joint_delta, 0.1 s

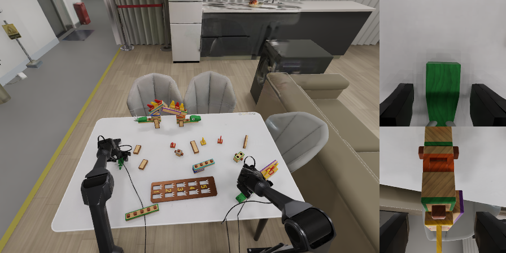R joints 18 88 -47 -55 57 -68, 312 -344 133, 36 -60 -72, 86 50 0, 60. L joints 15 138 -114 -4 57 11, 519 411 20, 24 1 -97, 8 -100 0, 52. Camera -68 23 907, 69 -3 -72, -5 -100 0

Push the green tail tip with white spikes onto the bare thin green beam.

R500500500500500500501 L499505493500490499499
